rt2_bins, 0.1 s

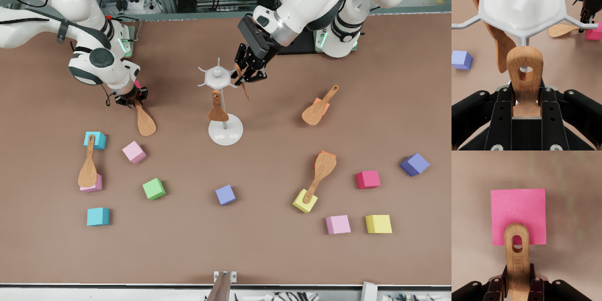R 285 -370 41, -9 -3 -100, -34 94 0, 27. L 363 60 332, 29 -61 -73, -90 -44 1, 26. Camera 849 48 1079, -31 -3 -95, 0 100 -3

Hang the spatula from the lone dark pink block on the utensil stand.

0 128 128 128 128 128 128 255 128 128 128 128 128 128 255
